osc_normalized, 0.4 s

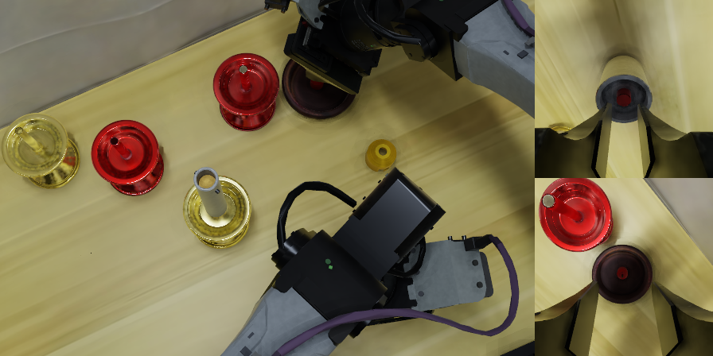R 420 -166 105, 41 50 -76, 78 -62 1, 54. L 157 -97 100, -11 -37 -92, -97 25 1, 26. Camera 117 23 958, 22 -9 -97, -38 -92 0

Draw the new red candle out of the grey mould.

[-0.020, -0.031, 0.133, 0.005, 0.015, 0.011, -0.27, -0.001, 0.000, -0.041, 0.000, 0.000, 0.000, 0.40]
